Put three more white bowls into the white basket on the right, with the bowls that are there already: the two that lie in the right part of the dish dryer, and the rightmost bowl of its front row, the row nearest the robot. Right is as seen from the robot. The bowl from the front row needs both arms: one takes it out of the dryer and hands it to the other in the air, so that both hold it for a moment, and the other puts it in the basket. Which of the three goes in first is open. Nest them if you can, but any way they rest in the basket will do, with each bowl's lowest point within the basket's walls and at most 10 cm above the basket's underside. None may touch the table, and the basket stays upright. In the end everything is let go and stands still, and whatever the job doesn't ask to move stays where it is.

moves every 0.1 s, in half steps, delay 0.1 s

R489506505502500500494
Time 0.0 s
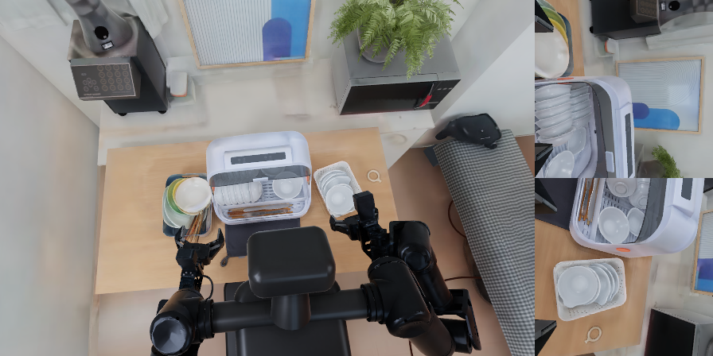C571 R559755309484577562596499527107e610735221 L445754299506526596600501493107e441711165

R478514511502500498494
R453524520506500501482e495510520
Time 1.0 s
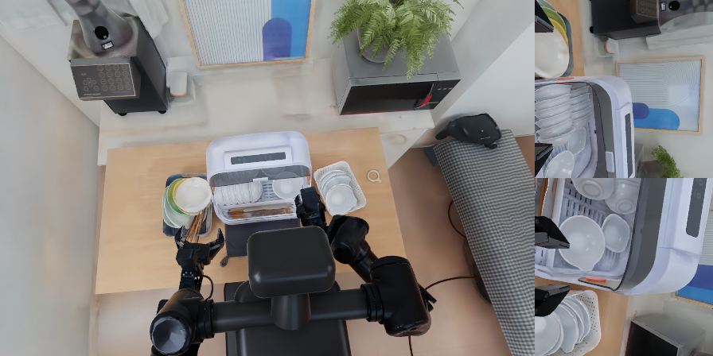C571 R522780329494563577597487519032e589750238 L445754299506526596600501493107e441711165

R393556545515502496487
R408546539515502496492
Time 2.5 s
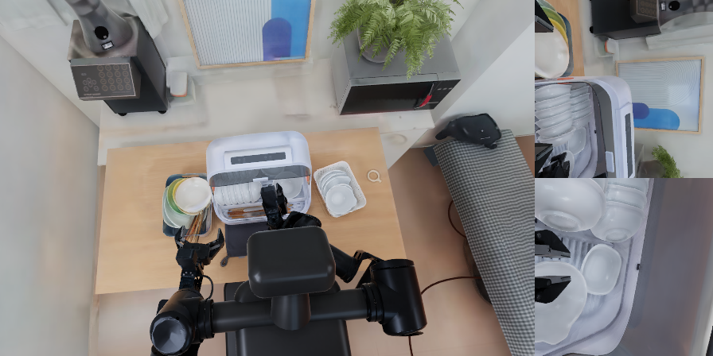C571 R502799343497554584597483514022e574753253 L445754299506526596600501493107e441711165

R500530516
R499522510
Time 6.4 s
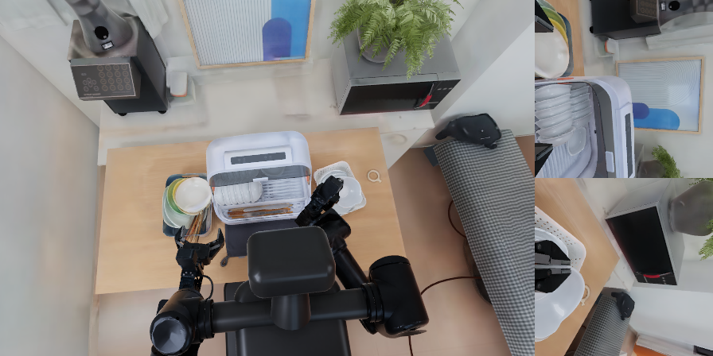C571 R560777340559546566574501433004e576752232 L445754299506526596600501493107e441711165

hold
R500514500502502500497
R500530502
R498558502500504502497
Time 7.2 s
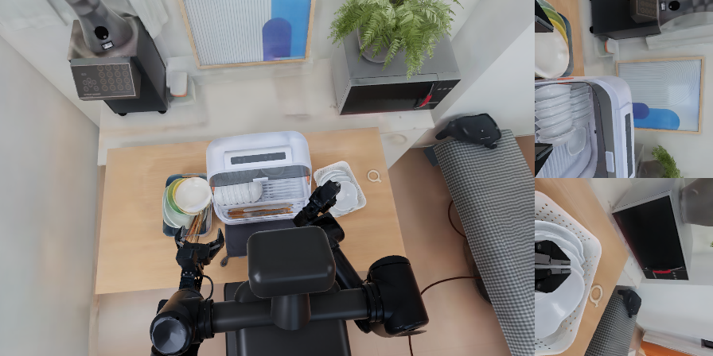C571 R560794341561547563570504429004e572753234 L445754299506526596600501493107e441711165

R498532502
R498516502500500498514
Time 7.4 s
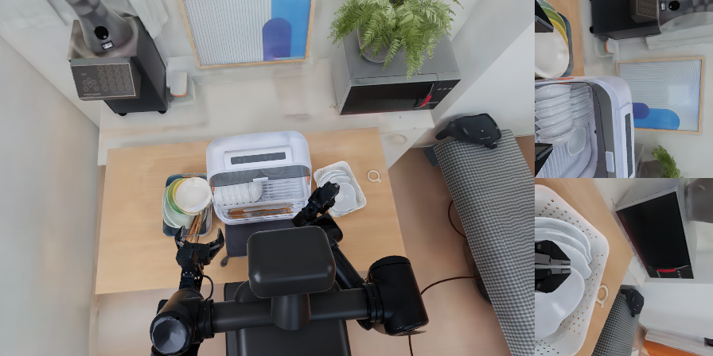C571 R561796341562547563570503429005e572753235 L445754299506526596600501493107e441711165

R498506500500500498511
R496502499500498500507
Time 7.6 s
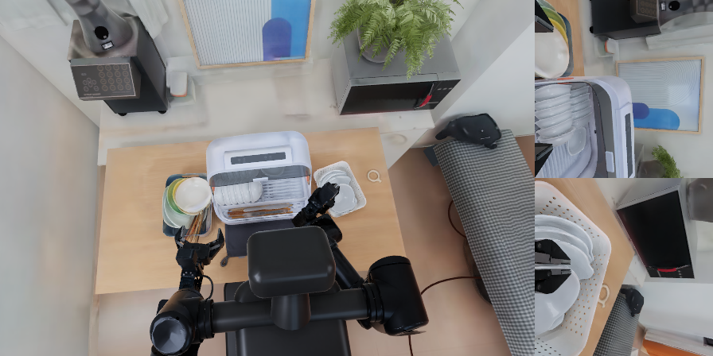C571 R561797341562547563570503429013e572753235 L445754299506526596600501493107e441711165

R496502498
R496502498
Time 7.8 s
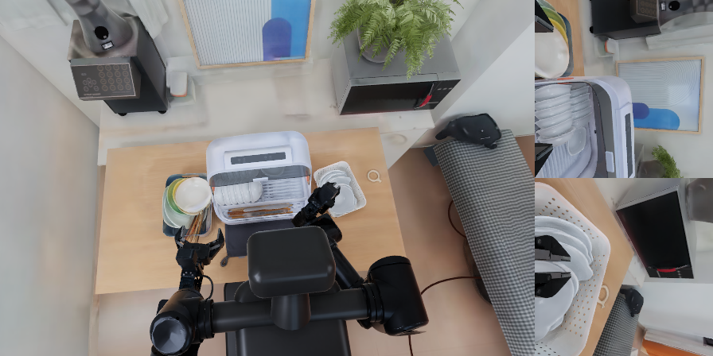C571 R561796341562547563570504429013e572753235 L445754299506526596600501493107e441711165

R496504498
R498504498
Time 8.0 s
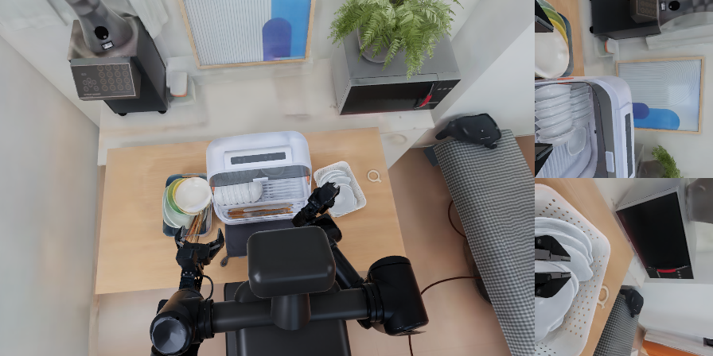C571 R560797341562547563570503429013e572753235 L445754299506526596600501493107e441711165

R500504498
hold
hold
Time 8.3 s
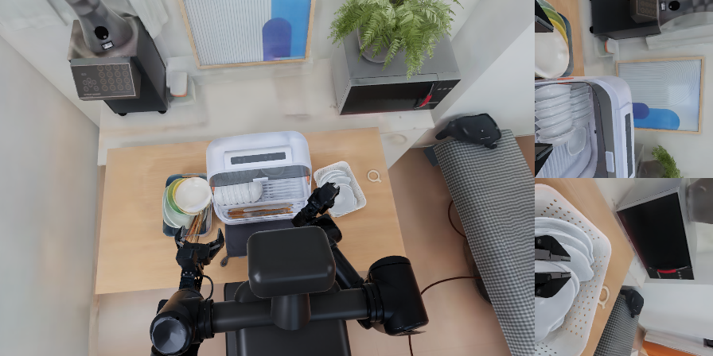C571 R560797341562547563571503429013e572753235 L445754299506526596600501493107e441711165

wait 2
R496486498
R495470495
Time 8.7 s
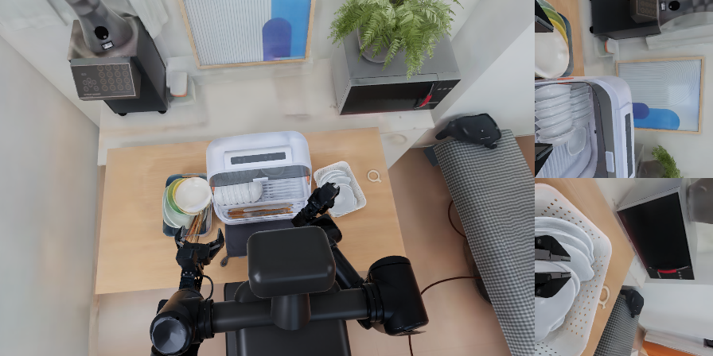C571 R560796341562547563571503429013e572753235 L445754299506526596600501493107e441711165

R485454490500496498500
R478448485499490496500
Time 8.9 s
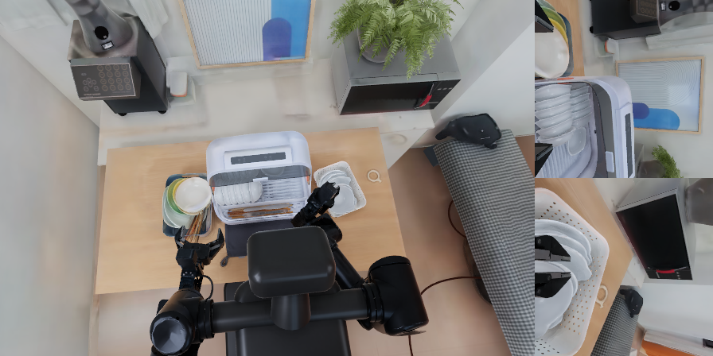C571 R558791339561547564572501431013e574753234 L445754299506526596600501493107e441711165

R464460481497476490500e534494488
R454476480498466486500
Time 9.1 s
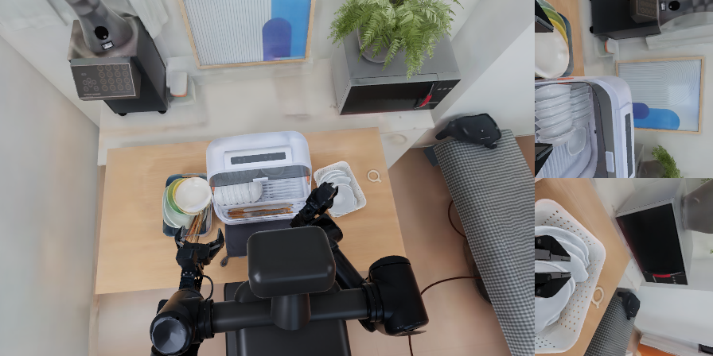C571 R555788338558546568577499436013e576752233 L445754299506526596600501493107e441711165

R443486472495456479505
R433484469493450477505
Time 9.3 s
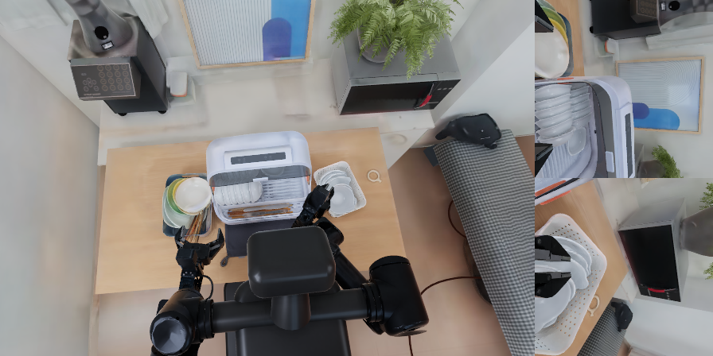C571 R548786335547543577588489453015e583751232 L445754299506526596600501493107e441711165

R428482466493446475505
R428480466493446475500e535488494
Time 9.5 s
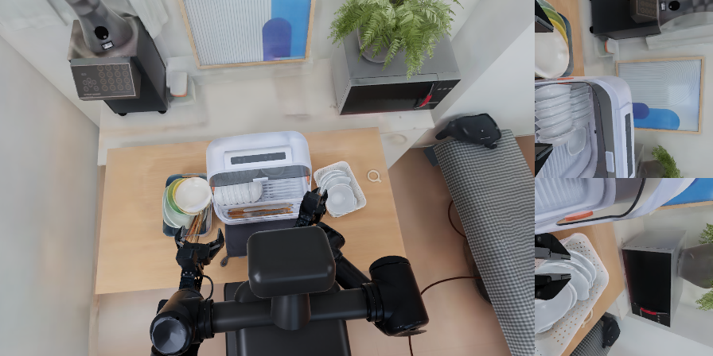C571 R542785332538542582593481467018e586750232 L445754299506526596600501493107e441711165

R429482475493446477500e530490502
R433488475493448477500
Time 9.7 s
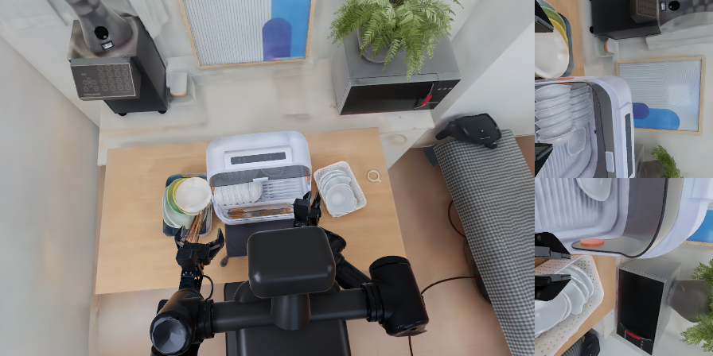C571 R532784328521543588595470492019e591749233 L445754299506526596600501493107e441711165

R437492492495448475500
R437494506495446477500
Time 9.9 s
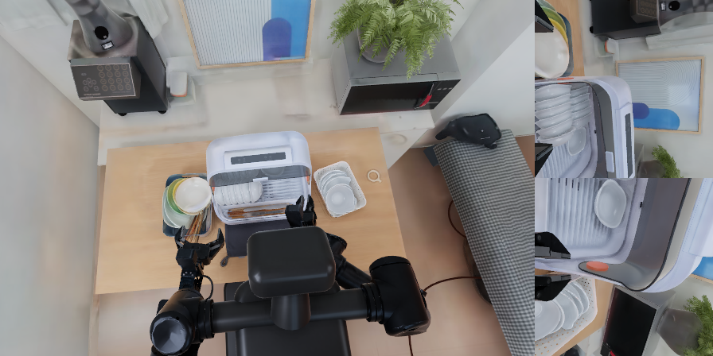C571 R527785326511544589593463507019e593748236 L445754299506526596600501493107e441711165

R442500527497446477500
R446508539499448478500
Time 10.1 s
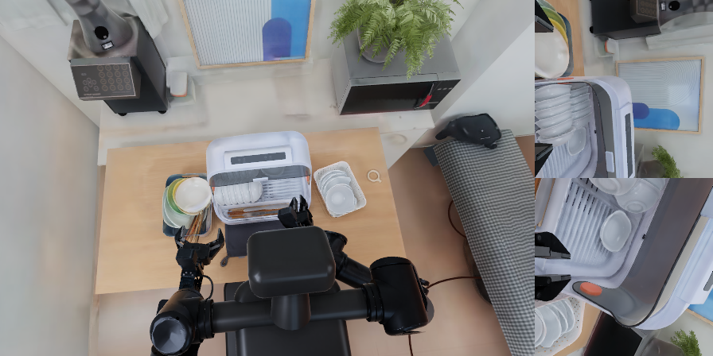C571 R519787328492547588584455531019e597747246 L445754299506526596600501493107e441711165

R453516554499448476500
R453520565497446475500
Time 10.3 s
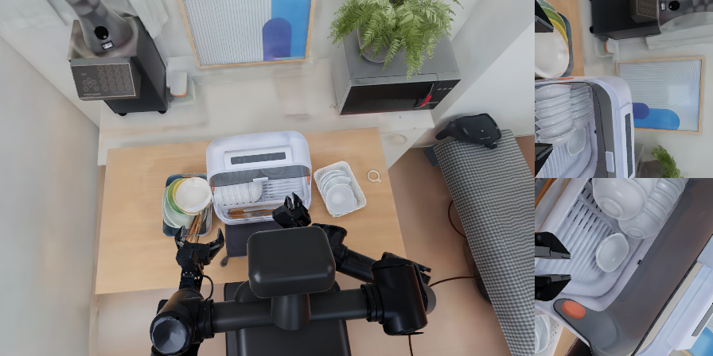C571 R515789331482550585575451545019e598745253 L445754299506526596600501493107e441711165

R458520573499448476500
R458520575501448476500
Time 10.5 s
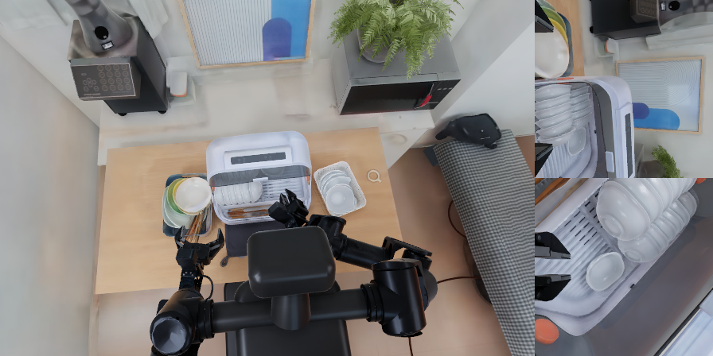C571 R510793336470554578560447560019e599742264 L445754299506526596600501493107e441711165

R463516566501454478500
R470510561502462482500
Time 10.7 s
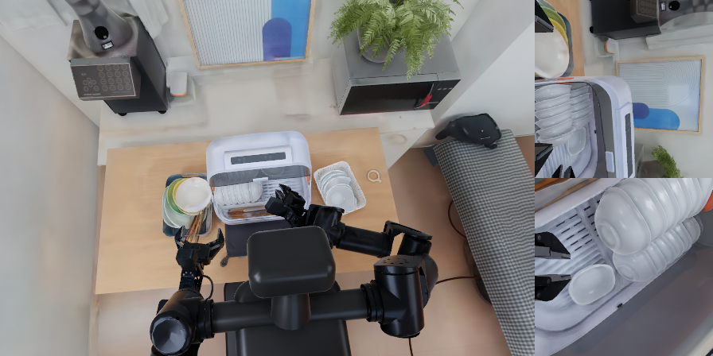C571 R506796342461558571544444570019e599739273 L445754299506526596600501493107e441711165

R478504546504474488500
R488502533503484492500
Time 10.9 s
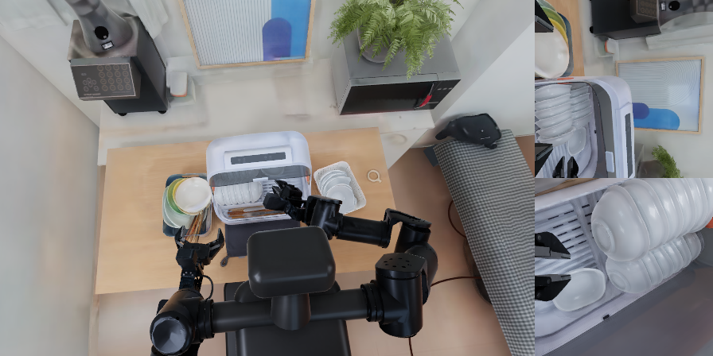C571 R503798346456560567534442574019e598736279 L445754299506526596600501493107e441711165

R492498517501492496500
R495494509
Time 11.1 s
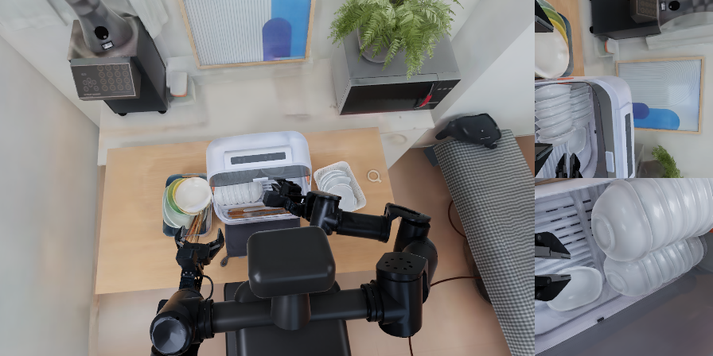C571 R503798348455561565530442575019e598735282 L445754299506526596600501493107e441711165

R495494505
R496496501
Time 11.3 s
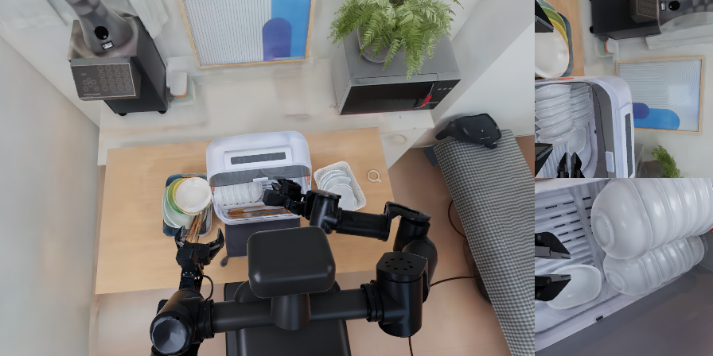C571 R503798348455561565530442575019e598734282 L445754299506526596600501493107e441711165

R496494503
R496494503
R498496502
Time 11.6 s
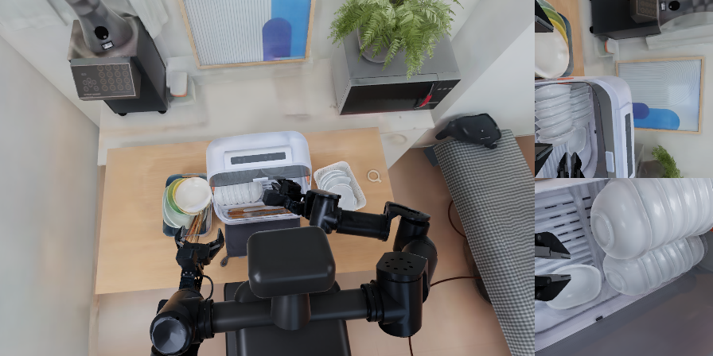C571 R503798348455561566530441575019e598734282 L445754299506526596600501493107e441711165

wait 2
R493506507
R488512515
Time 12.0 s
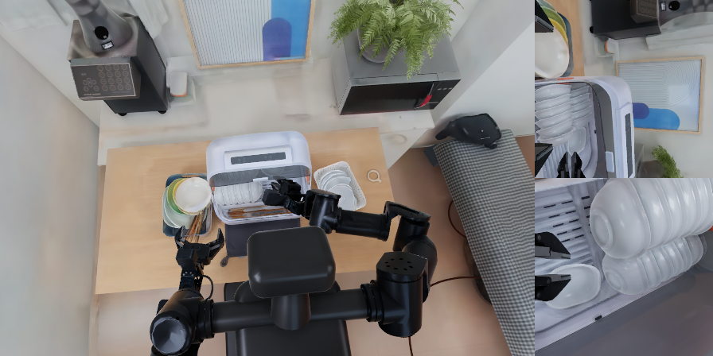C571 R502798349455561566530441575019e597735282 L445754299506526596600501493107e441711165

R481526526
R473534535
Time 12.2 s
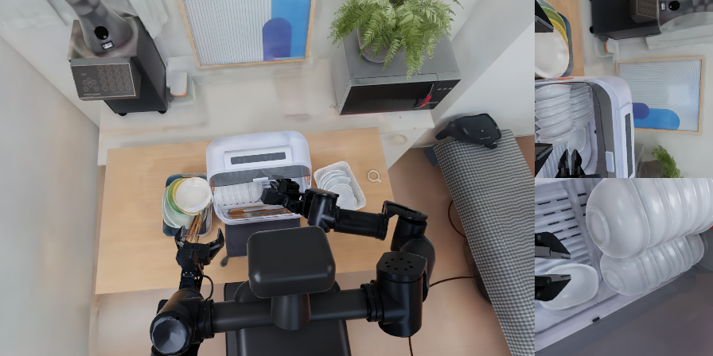C571 R500800351455560566530441575019e594735283 L445754299506526596600501493107e441711165

R476532533
R480526528
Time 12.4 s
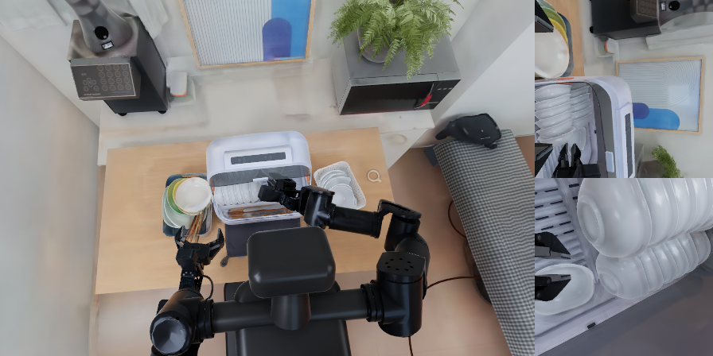C571 R497804354455561566530441575019e591736284 L445754299506526596600501493107e441711165

R485520520
R490516517
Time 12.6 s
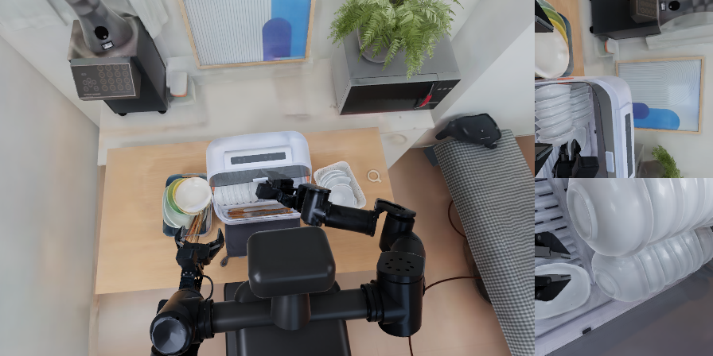C571 R495806357455561566530441575019e587737285 L445754299506526596600501493107e441711165

R495510509502500500481
R499504504502500500481
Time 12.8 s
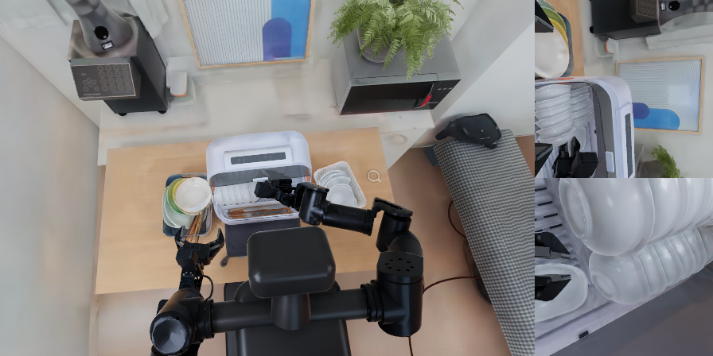C571 R495807358455560566530441575006e586737286 L445754299506526596600501493107e441711165

R500502498500500500491
hold
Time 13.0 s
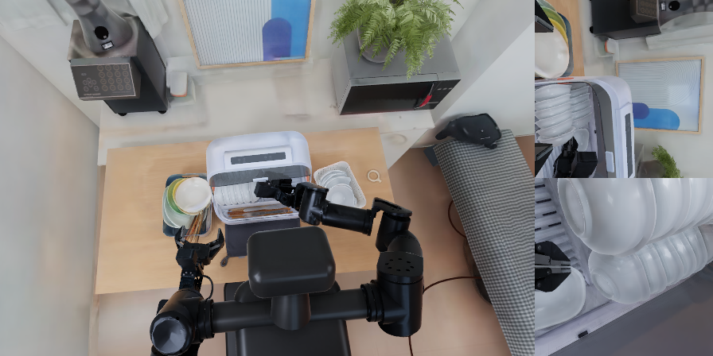C571 R495807358455560566530441575002e586737286 L445754299506526596600501493107e441711165

hold
hold
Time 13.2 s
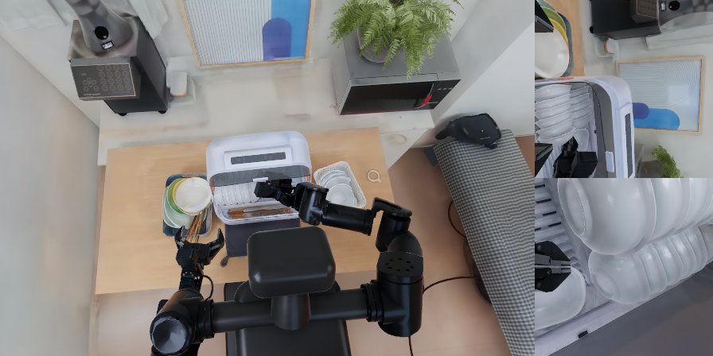C571 R495806357455560566530441575002e587737286 L445754299506526596600501493107e441711165

R501490490
R502476482504500501498
R506454472510502499498
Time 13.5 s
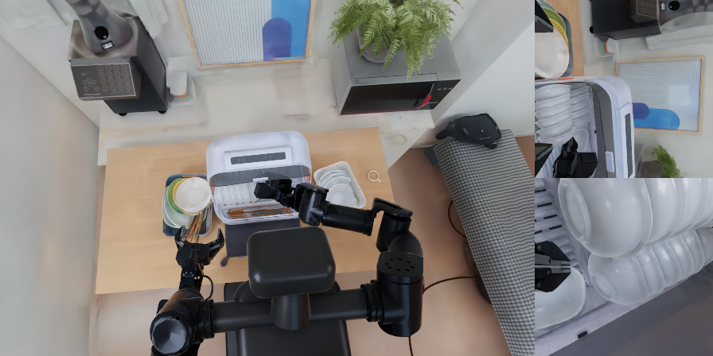C571 R495803355455559568531439573002e588737285 L445754299506526596600501493107e441711165

R509440461512502500498
R511434445507510505498
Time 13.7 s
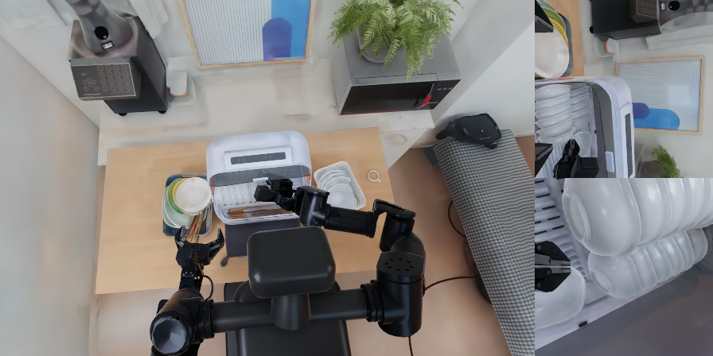C571 R496798352456556570531437571002e591737283 L445754299506526596600501493107e441711165

R520436436503518506498
R528446423496530514498
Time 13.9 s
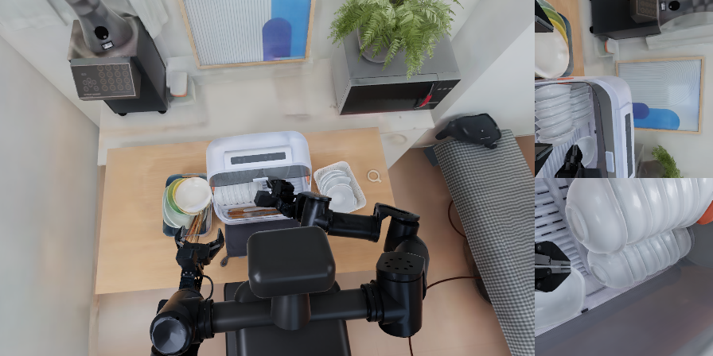C571 R499790344461554575540436566002e593739278 L445754299506526596600501493107e441711165

R537454414491542519498
R542472409485548522498
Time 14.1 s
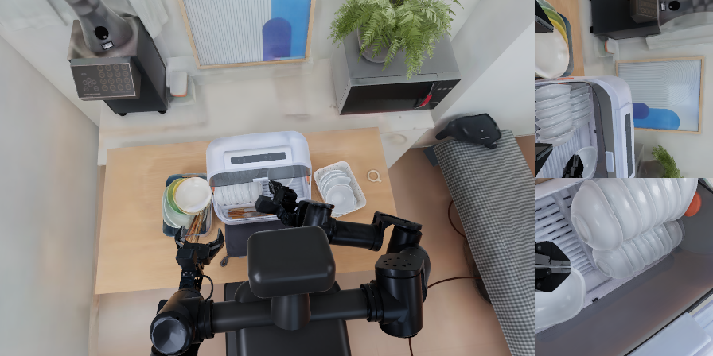C571 R503786338468553579550439561002e593743270 L445754299506526596600501493107e441711165

R540480408481550526498
R548486422481552526498
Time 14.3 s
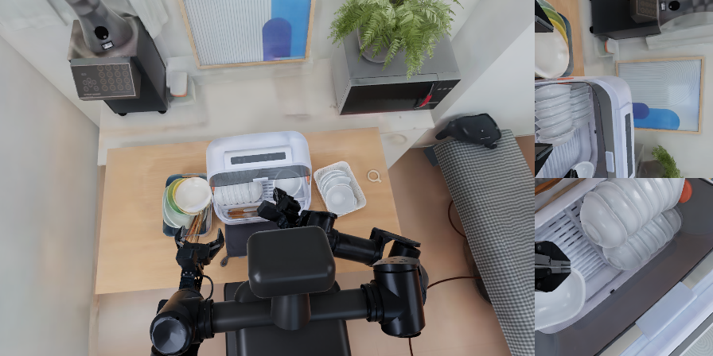C571 R508782328480555581569450551002e590748254 L445754299506526596600501493107e441711165

R555490435483552524498
R562496454485554522498
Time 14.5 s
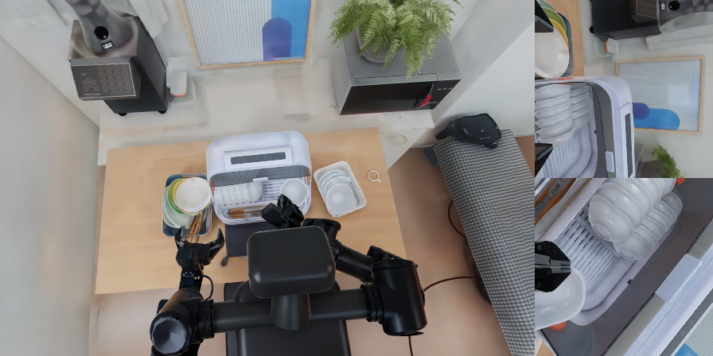C571 R514781323491558581582458539002e586751242 L445754299506526596600501493107e441711165

R566498470489556523498
R573500493493556523498e472496420
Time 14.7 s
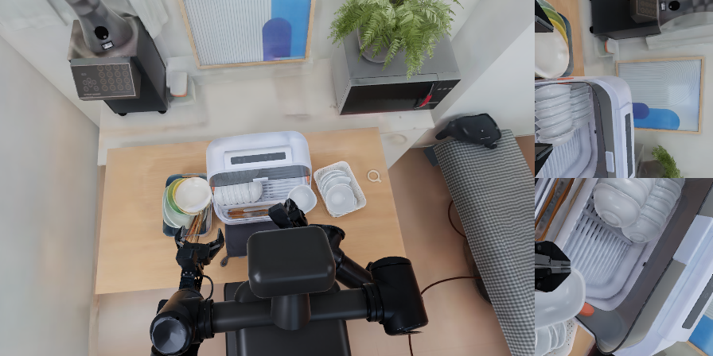C571 R519780321500559580589464527002e584751234 L445754299506526596600501493107e441711165

R578504508495556522498e473496442
R585506527498558518498
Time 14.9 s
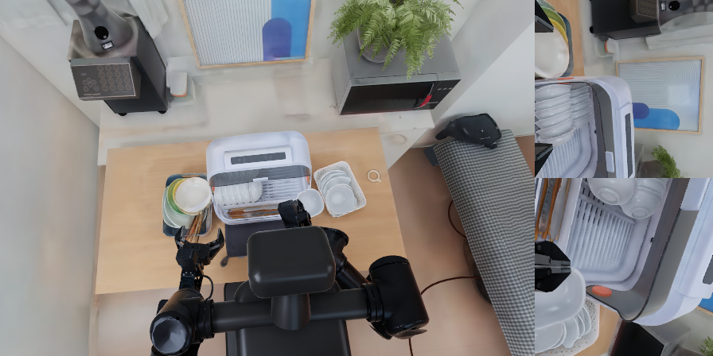C571 R528780323514561578596474504002e579751227 L445754299506526596600501493107e441711165

R584510533498556518498
R586508535500558518498e465504491
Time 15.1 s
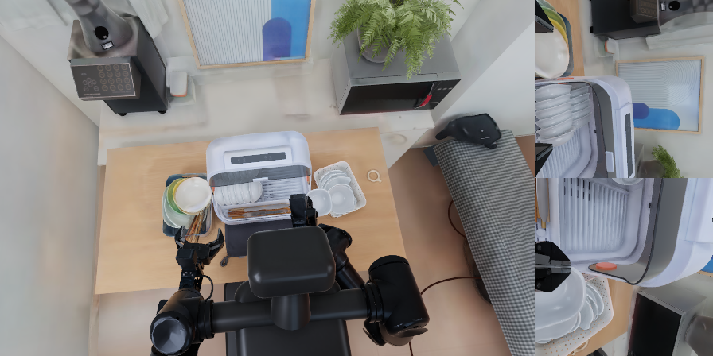C571 R535780326522562575597479489002e576751225 L445754299506526596600501493107e441711165

R588506536500558518498e471506508
R585504541502556516498
